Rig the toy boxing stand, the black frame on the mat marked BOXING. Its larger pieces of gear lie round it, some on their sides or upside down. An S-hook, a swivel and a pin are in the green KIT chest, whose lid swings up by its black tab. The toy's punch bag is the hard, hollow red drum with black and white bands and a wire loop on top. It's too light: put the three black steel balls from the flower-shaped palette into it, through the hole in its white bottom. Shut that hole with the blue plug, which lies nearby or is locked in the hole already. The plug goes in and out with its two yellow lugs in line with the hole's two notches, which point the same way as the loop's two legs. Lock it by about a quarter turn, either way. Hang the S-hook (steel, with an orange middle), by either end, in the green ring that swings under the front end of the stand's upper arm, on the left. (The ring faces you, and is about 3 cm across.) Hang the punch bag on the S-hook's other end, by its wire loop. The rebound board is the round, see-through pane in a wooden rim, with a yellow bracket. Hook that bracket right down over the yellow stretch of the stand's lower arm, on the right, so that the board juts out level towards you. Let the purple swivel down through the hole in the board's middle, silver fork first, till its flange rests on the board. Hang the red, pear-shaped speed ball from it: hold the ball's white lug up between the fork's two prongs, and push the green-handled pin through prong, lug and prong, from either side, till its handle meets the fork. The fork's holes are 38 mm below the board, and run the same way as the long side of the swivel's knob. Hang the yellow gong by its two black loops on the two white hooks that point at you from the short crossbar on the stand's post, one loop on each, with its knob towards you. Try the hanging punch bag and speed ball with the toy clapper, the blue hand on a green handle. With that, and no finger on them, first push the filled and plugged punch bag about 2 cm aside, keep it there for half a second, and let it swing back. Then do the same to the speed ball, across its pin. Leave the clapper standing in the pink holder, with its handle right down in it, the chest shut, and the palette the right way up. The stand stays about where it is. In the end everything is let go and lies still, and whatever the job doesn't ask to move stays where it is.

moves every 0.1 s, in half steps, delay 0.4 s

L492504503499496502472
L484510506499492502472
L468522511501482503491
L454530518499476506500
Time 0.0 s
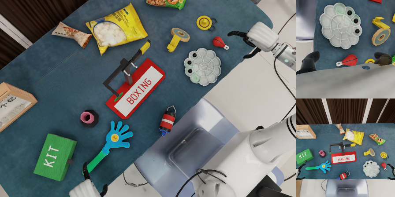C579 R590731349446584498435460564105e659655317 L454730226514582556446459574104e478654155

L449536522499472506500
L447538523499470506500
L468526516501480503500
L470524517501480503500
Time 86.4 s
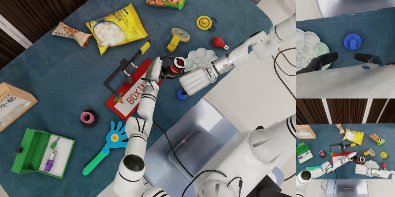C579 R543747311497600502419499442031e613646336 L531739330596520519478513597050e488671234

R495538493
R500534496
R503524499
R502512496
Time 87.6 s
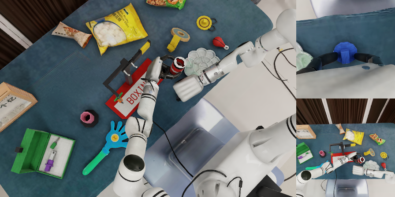C579 R539762307497600502420499440031e608660335 L531739330596520519478513597050e488671234

R500500500500500500491
R500484500
R500468500
R496444505
R496432505
R496456505
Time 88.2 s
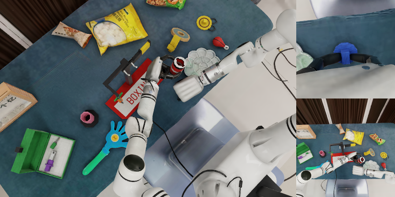C579 R539761307497600501420499440014e609659335 L531739330596520519478513597050e488671234

R496486505
hold
hold
hold
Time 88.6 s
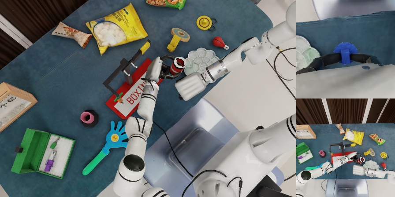C579 R540752307497600501420498440014e610651336 L531739330596520519478513597050e488671234

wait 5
R503486504
R507474508496500503491
R512446521492500507491
R517424533491500509491
R511410547494500513491
R508410548492502512491
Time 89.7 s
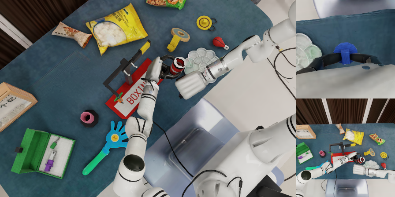C579 R540749308497600501419498441014e611648336 L531739330596520519478513597050e488671234

R495416560493506514491
R486422566492508516491
R482456556495508511491
R482488538499506506491
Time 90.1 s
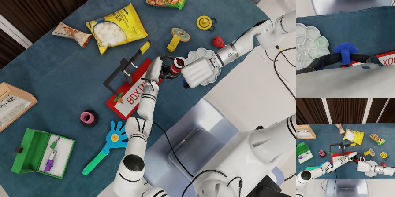C579 R542732315490599493419488442014e615639336 L531739330596520519478513597050e488671234

R483504521498504504491
R486504515498502504491
R491502514498502504491
R492502512
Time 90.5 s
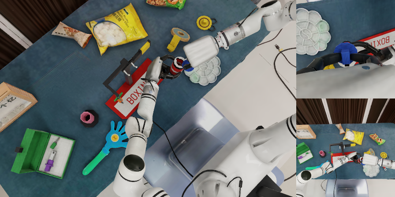C579 R539720326481598490418479447014e617634335 L531739330596520519478513597050e488671234

R493502510498504504491
R491502509
R493504510
R493502510499502502491
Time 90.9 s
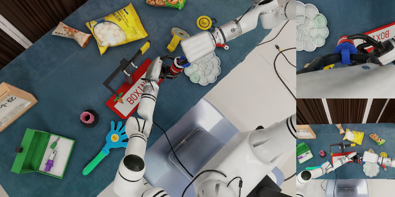C579 R536720330479597489417476449014e615638336 L531739330596520519478513597050e488671234

R496500503
hold
hold
hold
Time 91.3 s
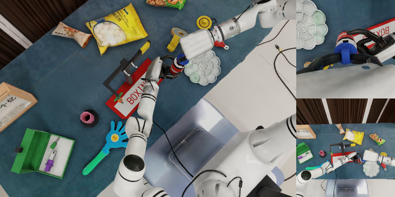C579 R535720333477597489417475451014e615640336 L531739330596520519478513597050e488671234

R499504497499496497491
R498504495498490495491
R497508496500492496491
R497514496
R500518496
R499516497
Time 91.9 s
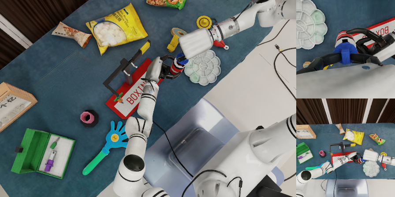C579 R534720333478597488417475450014e614640336 L531739330596520519478513597050e488671234

R501512498
R502512501
R500516500
R501512498
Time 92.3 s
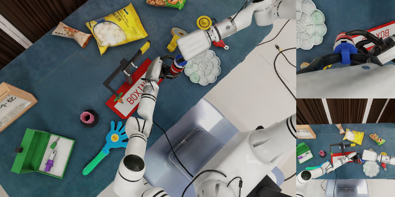C579 R533722332479597487418475448014e612642336 L531739330596520519478513597050e488671234

R501512498
R501516498
R501514498 L502496501
R502514496 L504494502
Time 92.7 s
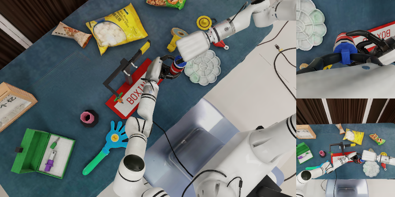C579 R533724332479597488418476448014e612644336 L531739330596520519478513597050e488671234

R504516497
R504512497
R503510499
R503508499 L501496503
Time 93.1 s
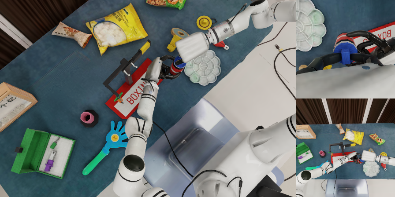C579 R533726332479597488418476448014e611645336 L531739330596520519478513597050e488671234

R503508499
R503508499
R503508499
R503508499
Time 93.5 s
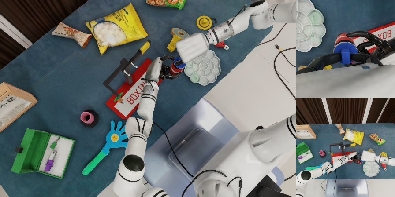C579 R533727332478597488418475448014e611646336 L531739329596520519478513597050e488671234

R503508499
R500500500500500500491
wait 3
R500502500498504499491
R500502500499510497491
R500502500497522496491
R500502500494530495491
R500502500493534492491
R500502500493536492491
R502502501491538491491
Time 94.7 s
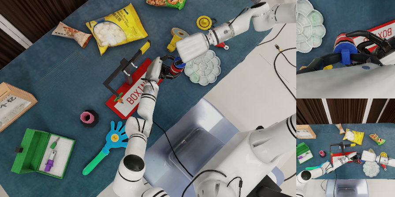C579 R533727332478597488416475451014e612645336 L531739330596520519478513597050e488671234

R503502499491538491491
R503502499490538493491
R503504499490538493491
R503504499488538492491
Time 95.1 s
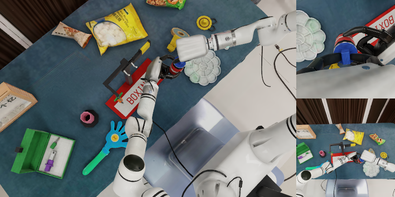C579 R532726332479597490406478476014e620640336 L531739330596520519478513597050e488671234

R503504499487538494491
R501504498487538494491
R501506498488538492491
R501506498490538493491
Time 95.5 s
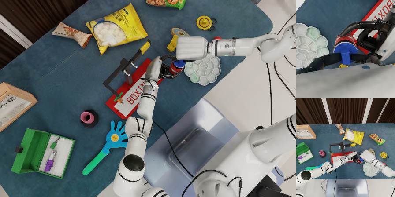C579 R532726332481598492402481503014e624640335 L531738330596520519478513597050e488671234

R501504498492538494491
R502504501492538494491
R500504500490538493491
R500504500493536492491
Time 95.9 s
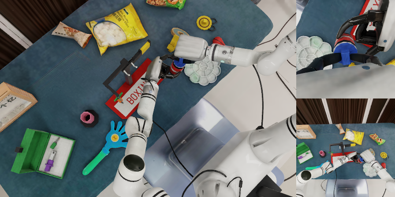C579 R532726332483598490406487530014e619642336 L531738330596520519478513597050e488671234

R502504501493536492491
R502504501493538492491
R502504501495538493491
R502504501495536493491
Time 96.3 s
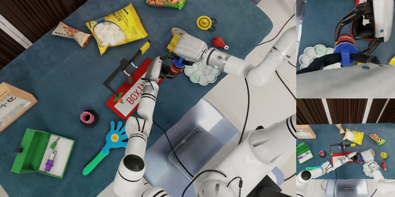C579 R532726332485598489417493555014e607647336 L531738330596520519478513597050e488671234

R502502501493536492491
R502502501495522496491
R503504499498506499491
R502504501
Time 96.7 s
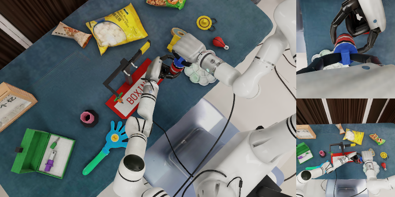C579 R532727332486598488432499573014e595651333 L531739330596520519478513597050e488671234

hold
hold
hold
hold
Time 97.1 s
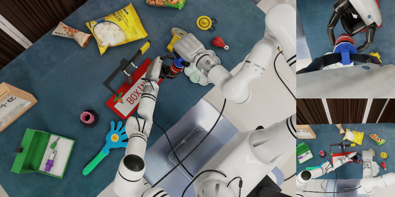C579 R532726332487598487444503583014e588653331 L531739330596520519478513597050e488671234

hold
R502502501501500498529
R502502501501500498529
R502504501500500500517
R501504498498500499505 L496506498
R501504498 L496506498
L496504500
L496502500
L496502500
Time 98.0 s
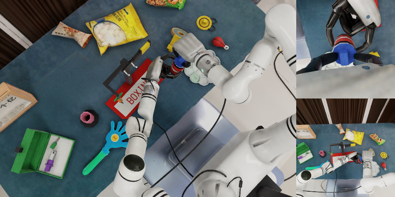C579 R532726333487598488444503583031e588653331 L532738330596519519479512597050e488671234

hold
R502492501
R504484502
R505470509
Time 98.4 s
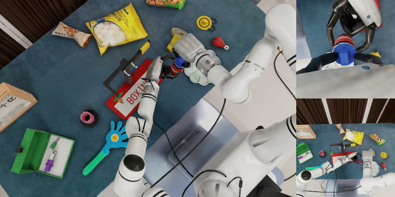C579 R532727332487598487444504583031e589653331 L532738330596520519479512597050e488671234

R506458514504500502500
R522476533510504503500
R536500550513506502500
R536510549511506501500
R536510546512504503500 L499502497500502504490
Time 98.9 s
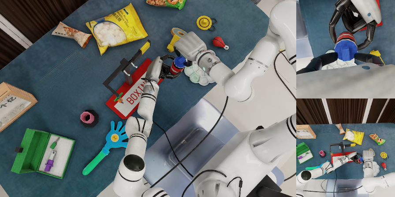C579 R534724333488598486444505583031e590651331 L531738330596520519478512597050e488671234

R543514549514504502500 L495504496501502507490
R547516554515504501500 L494504495501502507490
R547512554514504502500 L489506490503504512490
R550510553514506502500 L486508487507506519490
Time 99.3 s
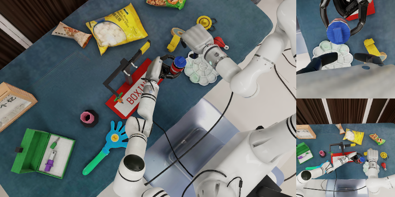C579 R540723341486599494447498585031e596650333 L531738330596520519479512597050e488671234

R551512551514506502500 L485506486508506520490
R551510551514504502500 L484506483507506521490
R553508550514502502500 L480508482507506521490
R553508548514502502500 L478506485508504520490
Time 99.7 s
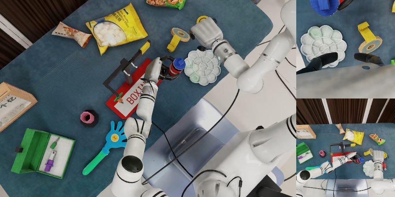C579 R550726352485599504449489585031e603652335 L529740328594528516481508598050e487670233

R555508547514504502500 L481508484509506522490
R555506547514504502500 L482506482507506521490
R556506545514502502500 L482506482507506521490
R557506543514502502500 L479508483508504520490
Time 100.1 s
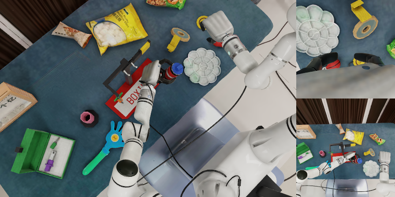C579 R560729362484598514452480585031e612655336 L526742325589543514485500599050e484670231

R560504542514502502500 L481508484509504522490
R558504541514500502500 L482508482509504522490
R558504541514500502500 L482506482508506520490
R559504539513502502500 L480508482507506521490
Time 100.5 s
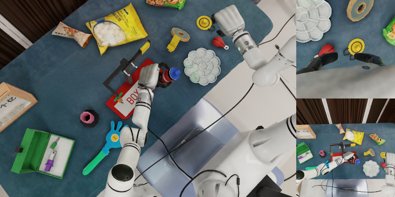C579 R572731371482596524454471584031e620657335 L522744321582556513490491599050e481669228

R559502539513502502500 L482508482508506524490
R533500523508500502500 L481508480511506528490
R509500504 L476508477511506532490
R495498497 L472508475511506532490
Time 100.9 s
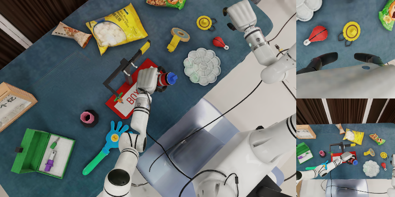C579 R584732380480592533456462581032e627659334 L518746317572568514496484599050e479669225

L472506475511506532490
L472506475512508535490
L475506474512508535490
L474506476512506535490
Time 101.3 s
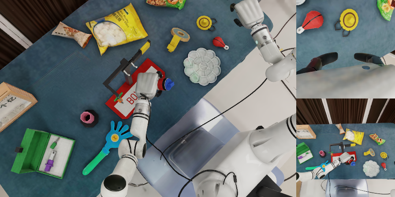C579 R590733384480591537457458580032e631661332 L513748313555582516506477597050e477670221

L476504477510506534490
L476502477510506534490
L476502477510506534490
L476502477510506534490
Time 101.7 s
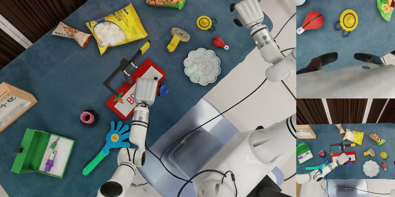C579 R590732383480591537457458580032e631661332 L506749308533592522518471594050e475670216

L475500479511506537490
L475500479509506536490
L477500478510506534490
L476498480509506536490
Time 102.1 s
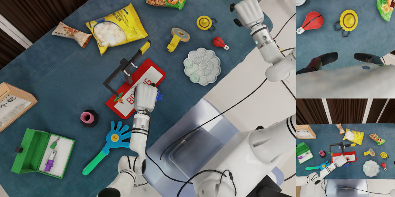C579 R590732383480591537457458580032e631661332 L500750303509596528529471591050e474671212

L476498480509506536490e500506491
L478496481508506535490
L476498480507504537490
L476496482509504536490
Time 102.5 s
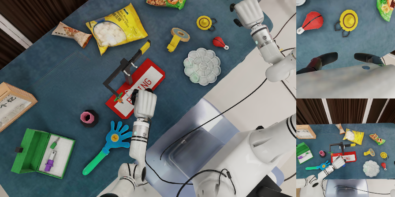C579 R590732383480591537457458580032e631661332 L494750299484592535540474588050e474673209

L476496482508504535490
L473496482507504537490
L473496482507504537490
L473494482507504537490
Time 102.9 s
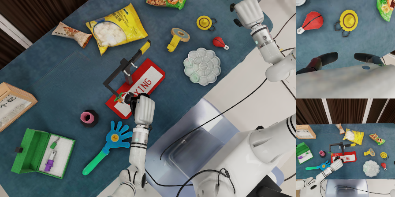C579 R590732383480591537457458580032e631661332 L487750295461583541549481585050e474675206

L472494484505504536490
L468492484505504536490
L467492486506504538490
L466488488506502538490
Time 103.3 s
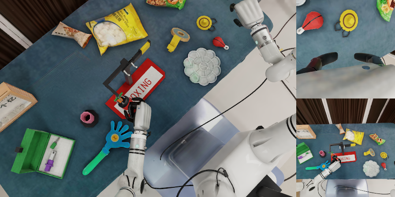C579 R590732383480591537457458580032e631661332 L481749291441567545554491583050e475677203

L468486489505502536490
L466482492505502536490
L466480492506502538490
L478480500504502533490
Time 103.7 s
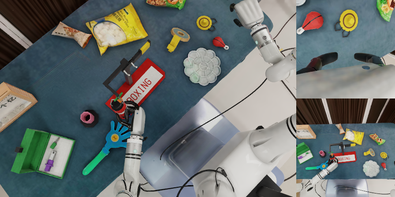C579 R590732383480591537457458580032e631661332 L472747288426547549557504582050e476679201

L490484506503502526490
L507492517503502512490
L519496525
L522498524
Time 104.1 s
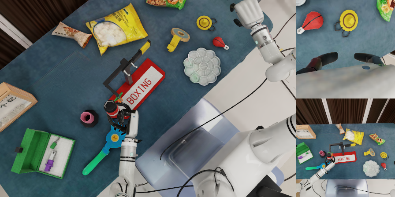C579 R590732383480591537457458580032e631661332 L465744286417524550554516582050e477680200

L512500512
L509500509
L510500511
L511498514
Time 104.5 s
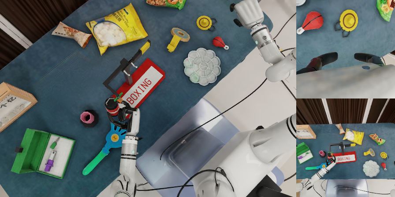C579 R590732383480591537457458580032e631661332 L466742289416516551554519582050e477681201

L511498514
L512498512
L512500512
L507500508
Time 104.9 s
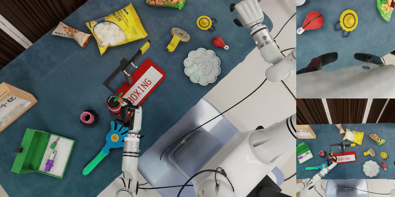C579 R590732383480591537457458580032e631661332 L467742291416516551554519582050e478682202

L503498504
hold
hold
L505498498
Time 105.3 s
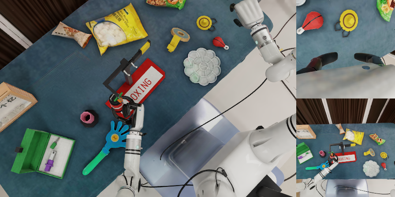C579 R590732383480591537457458580032e631661332 L469742293416517551554519582050e478682203

L509498495
L508500493
L507500490
L508500488
L509500491
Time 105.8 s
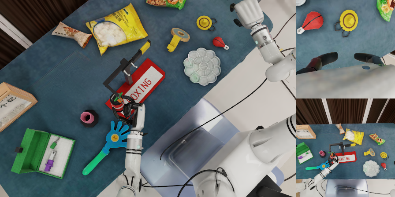C579 R590732383480591537457458580032e631661332 L470742293416516551554519582050e479682203

L509498491
L511498492503500499490
L509500491
L513500491
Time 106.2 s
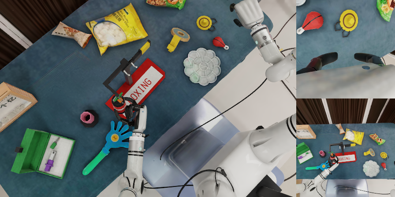C579 R590732383480591537457458580032e631661332 L472742292416516551554519582050e478683202

L516498490
L515498492
L509504495
L508510497
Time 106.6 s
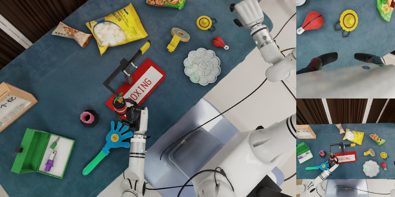C579 R590732383480591537457458580032e631661332 L473742290415517551553518583050e479683201

L509508500
L509508500
L506510501
L506512501
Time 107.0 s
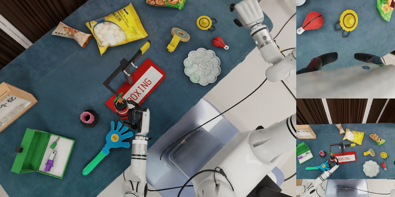C579 R590732383480591537457458580032e631661332 L474743288415516551553518583050e479684200

L506506501
L507502499
L507502499
L507502499
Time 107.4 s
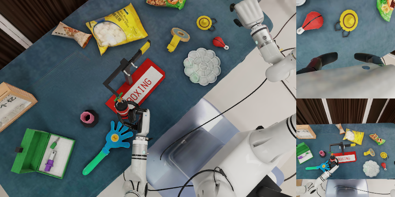C579 R590732383480591537457458580032e631661332 L475745288415516551553518583050e481686200

L507502499
L507502499
L504502500
hold
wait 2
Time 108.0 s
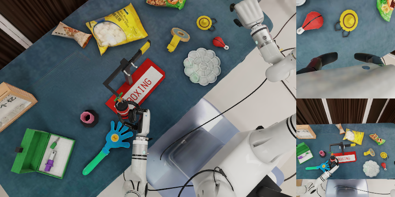C579 R590732383480591537457458580032e631661332 L475745288415516551553518583050e481686200

hold
R496506503496504503500 L500500500500500500531
R493510505493506505500 L500500500500500500531
R483518512488514512500 L500500500500500500521
R475526519483522516500 L500500500501500498507
R469530518478524518500 L506498496
